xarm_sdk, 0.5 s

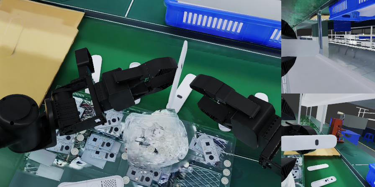R 467 8 275, 45 86 -25, 10 -32 -94, 72. L 517 65 253, 56 -81 17, -13 12 99, 35. Camera 145 22 762, 50 15 -85, 29 -96 0
right.set_servo_cartesian([466.8, 7.8, 275.1, -104.7, -13.2, -24.3])
right.set_gripper_position(651)
left.set_servo_cartesian([517.5, 64.8, 253.0, 80.4, -2.2, 35.2])
left.set_gripper_position(318)

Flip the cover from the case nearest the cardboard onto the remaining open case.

right.set_servo_cartesian([457.6, -0.1, 282.6, -100.5, -14.1, -24.5])
right.set_gripper_position(662)
left.set_servo_cartesian([505.8, 62.8, 272.0, 75.2, -0.6, 34.5])
left.set_gripper_position(223)
